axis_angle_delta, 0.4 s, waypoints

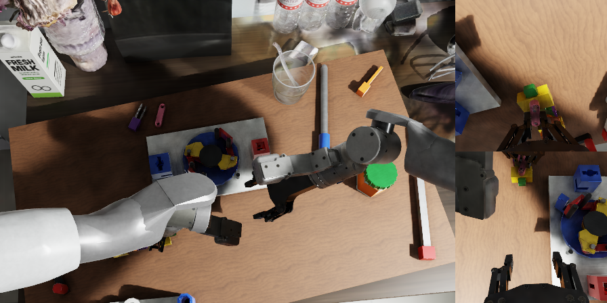R 361 -81 137, 0 71 -70, 100 1 1, 56. L 353 119 108, 9 26 -96, -95 32 0, 13. Camera 169 19 1042, 31 -7 -95, -23 -97 0

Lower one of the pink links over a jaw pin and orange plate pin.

right position: 0.0 0.0 0.0; gripper: 5.7
left position: 0.1 0.1 -0.4; rotation: 0.95 -0.25 -0.17 0.2; gripper: 0.0
